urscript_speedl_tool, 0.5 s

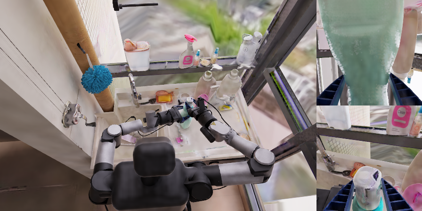R 195 995 636, -40 30 87, 91 2 41, 46. L 191 1107 629, 88 26 40, -42 3 91, 71. Camera 1265, -1 85 52, 100 1 0

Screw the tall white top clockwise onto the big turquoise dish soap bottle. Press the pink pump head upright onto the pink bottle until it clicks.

speedl(in_tool([0.000, 0.001, -0.001, -0.69, -0.01, 0.19]), a=5) # right
rq_move(197) # right
speedl(in_tool([0.000, 0.000, 0.000, 0.01, 0.00, 0.00]), a=5) # left
rq_move(178) # left
